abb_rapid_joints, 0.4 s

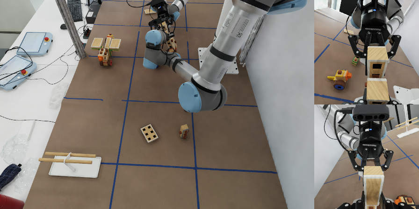R joints 35 -55 81 -4 133 32, 375 7 240, -19 87 -46, 92 0 -39, 31. L joints -38 -122 -85 -171 -138 -29, 371 56 230, -24 -80 -55, -92 1 39, 32. Camera 385 1124 1007, 2 -57 -82, -100 -4 0
T_ROB_R: MoveAbsJ [35.3,-55.0,81.0,-3.7,133.3,32.4], vmax, fine, tool0;
T_ROB_R: g_MoveTo 31.4;
T_ROB_L: MoveAbsJ [-38.3,-121.8,-85.0,-171.5,-138.4,-29.0], vmax, fine, tool0;
T_ROB_L: g_MoveTo 32.1;

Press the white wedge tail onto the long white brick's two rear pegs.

T_ROB_R: MoveAbsJ [35.0,-54.3,80.4,-3.9,133.0,32.3], vmax, fine, tool0;
T_ROB_R: g_MoveTo 0.0;
T_ROB_L: g_MoveTo 0.0;
